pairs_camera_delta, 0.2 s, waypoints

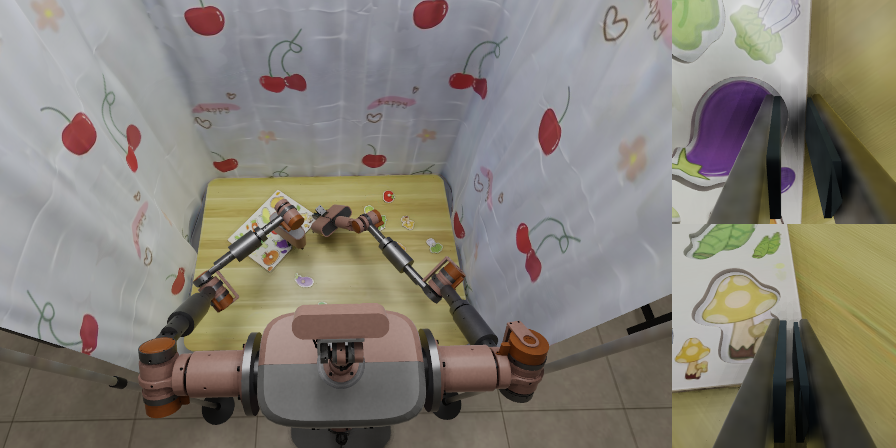R -80 -31 1562, -53 -13 84, 69 -63 34, 3. L -171 79 1513, 1 47 88, 79 53 -30, 11. Camera 1382, -1 -48 -88

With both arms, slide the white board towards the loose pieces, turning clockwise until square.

R: position x=+0 y=+0 z=+0 grip=-1 | L: rotation rx=+0.1 ry=+0.0 rz=+0.1 grip=-9
